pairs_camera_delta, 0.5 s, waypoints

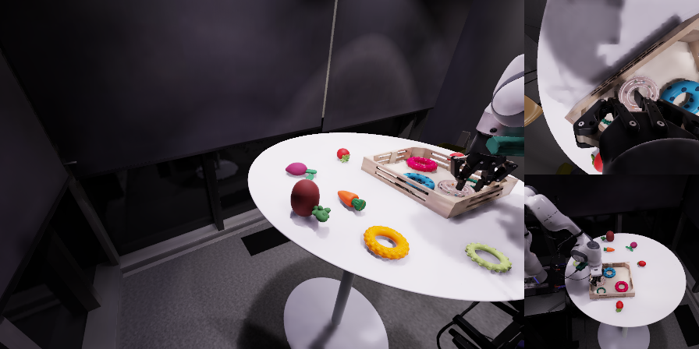R 602 39 615, 2 87 49, -96 -12 26, 41. Camera 378, -3 -87 -49

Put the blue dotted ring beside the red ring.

position x=-8 y=-32 z=-13 rotation rx=-0.3 ry=-2.6 rz=-1.5 grip=-1
